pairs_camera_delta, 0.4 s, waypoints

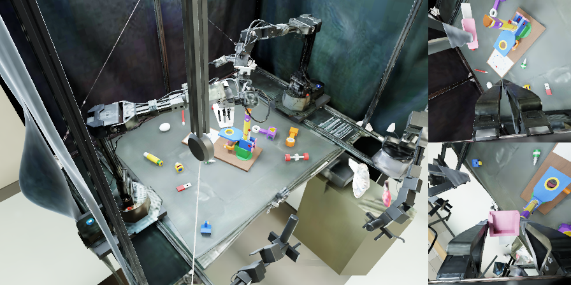R 99 -168 1144, -12 97 20, 3 -19 98, 50. L 31 -106 1088, 11 16 98, 12 98 -17, 0. Camera 1017, 0 -71 -71

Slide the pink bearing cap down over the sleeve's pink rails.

R: position x=-38 y=+36 z=+35 rotation rx=-1.0 ry=+13.1 rz=+2.0 grip=-43 | L: position x=+33 y=+17 z=+11 rotation rx=+9.7 ry=-9.2 rz=-0.1
